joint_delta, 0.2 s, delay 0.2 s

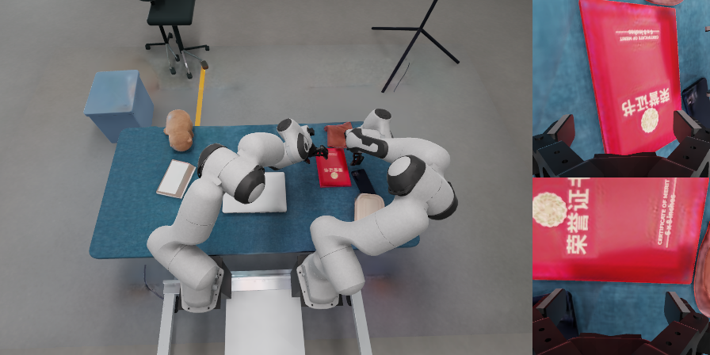R joints -73 40 50 -117 -35 136 -139, 534 -462 63, 0 12 -99, 100 4 0, 85. L joints -38 40 -6 -99 -51 152 -39, 506 -288 85, -1 -55 -83, -8 -83 55, 85. Camera -189 -10 1253, 46 -2 -89, -3 -100 1

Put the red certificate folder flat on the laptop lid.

R511524488546499477481501 L472540515565503501422500
